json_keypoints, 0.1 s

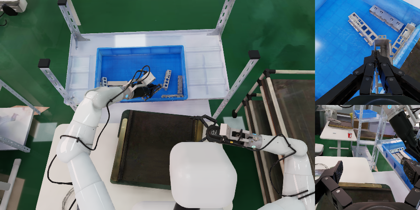R 392 -64 539, 22 97 -9, 96 -20 18, 99. L 683 83 440, 57 -51 -65, -77 -61 -19, 3. Camera 59 58 1363, 48 1 -88, 1 -100 -1
{"right": {"points": [365.3, -180.2, 550.6, 335.1, -51.7, 528.4, 449.1, -75.8, 550.3]}, "left": {"points": [615.4, 143.9, 517.8, 674.8, 76.2, 437.6, 692.1, 90.0, 441.9]}}

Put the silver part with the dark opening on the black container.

{"left": {"points": [588.2, 141.3, 512.7, 642.8, 72.1, 430.7, 658.9, 83.5, 434.3]}}
